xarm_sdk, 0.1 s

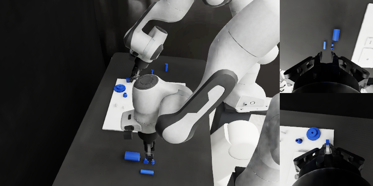R 556 -322 33, 45 6 -89, 13 -99 0, 11. L 392 226 121, -6 -3 -100, 11 -99 2, 34. Camera 345 798 880, 11 -76 -64, -99 -15 0
right.set_servo_cartesian([555.5, -321.8, 32.7, -179.9, -26.8, 7.4])
right.set_gripper_position(109)
left.set_servo_cartesian([391.8, 225.9, 121.2, 178.6, 3.4, 6.1])
left.set_gripper_position(343)

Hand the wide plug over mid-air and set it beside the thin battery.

right.set_servo_cartesian([555.5, -321.8, 33.4, -179.9, -26.9, 7.4])
right.set_gripper_position(5)
left.set_servo_cartesian([418.7, 188.5, 146.7, 175.2, 10.8, 15.7])
left.set_gripper_position(345)
